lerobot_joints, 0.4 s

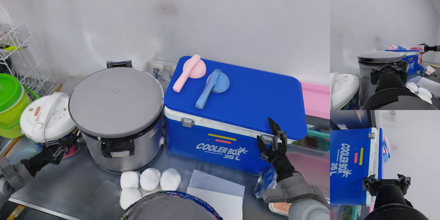R joints -72 49 40 134 -40 0 -32, 512 -207 408, 92 40 0, 0 0 100, 102. L joints 133 -50 -88 -109 -65 -7 53, 354 424 313, 85 -52 -1, -52 -85 0, 0. Camera -6 2 1027, 62 16 -77, 27 -96 2
{"right_j1.pos": -72.4, "right_j2.pos": 48.8, "right_j3.pos": 40.3, "right_j4.pos": 134.2, "right_j5.pos": -39.7, "right_j6.pos": 0.0, "right_j7.pos": -32.2, "right_grip.pos": 100, "left_j1.pos": 132.5, "left_j2.pos": -50.1, "left_j3.pos": -87.7, "left_j4.pos": -108.9, "left_j5.pos": -65.3, "left_j6.pos": -7.1, "left_j7.pos": 53.1, "left_grip.pos": 0}

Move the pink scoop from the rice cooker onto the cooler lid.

{"right_j1.pos": -71.2, "right_j2.pos": 48.9, "right_j3.pos": 38.5, "right_j4.pos": 133.2, "right_j5.pos": -40.5, "right_j6.pos": -0.2, "right_j7.pos": -31.8, "right_grip.pos": 100, "left_j1.pos": 132.2, "left_j2.pos": -49.8, "left_j3.pos": -87.0, "left_j4.pos": -109.0, "left_j5.pos": -65.1, "left_j6.pos": -7.2, "left_j7.pos": 52.4, "left_grip.pos": 0}
